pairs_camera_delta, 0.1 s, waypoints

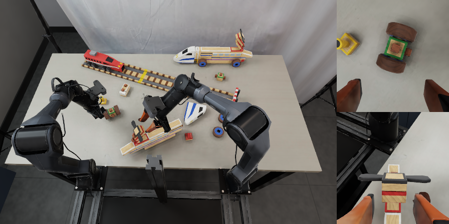R -85 49 788, -65 64 42, -46 -76 45, 46. L -314 -15 931, 17 29 94, 67 67 -33, 70. Camera 903, -2 -50 -86

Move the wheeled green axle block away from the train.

R: position x=+1 y=+1 z=+0 rotation rx=+0.1 ry=+0.7 rz=-0.1 grip=-1 | L: position x=-4 y=+0 z=+21 rotation rx=-1.8 ry=+7.3 rz=+10.6 grip=+2
